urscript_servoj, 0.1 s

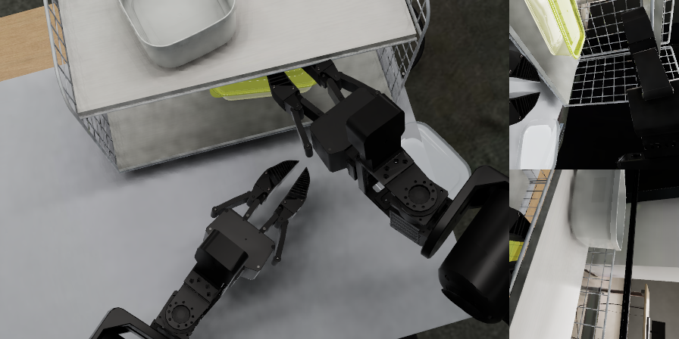R joints 15 -24 22 -140 -17 36 -14, 429 -69 187, 90 36 -26, 37 -93 1, 21. L joints 14 34 -40 -118 10 6 -6, 309 -55 78, 57 -79 -24, -81 -59 0, 11. Camera 198 31 965, 15 -4 -99, -27 -96 0
servoj([0.2698, -0.4148, 0.3904, -2.4359, -0.3022, 0.6252, -0.2376]) # right
rq_move(199) # right
servoj([0.2427, 0.5949, -0.6972, -2.0588, 0.1694, 0.1034, -0.1033]) # left
rq_move(225) # left

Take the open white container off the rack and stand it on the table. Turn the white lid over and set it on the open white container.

servoj([0.3273, -0.4333, 0.4083, -2.4262, -0.2748, 0.5608, -0.2449]) # right
rq_move(201) # right
servoj([0.3442, 0.7247, -0.5647, -2.2779, 0.2736, 0.1557, -0.0499]) # left
rq_move(223) # left
